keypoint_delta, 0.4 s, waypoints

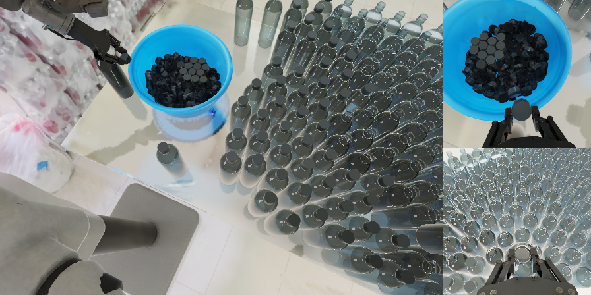R 462 366 -15, 63 57 53, 65 0 -76, 21. L -290 564 482, 61 79 -1, -1 0 -100, 29. Camera 788, 0 94 34, 100 0 0

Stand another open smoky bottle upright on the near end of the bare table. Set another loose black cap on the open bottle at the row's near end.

R458452511482488517461489556 L385479455526470493534470458
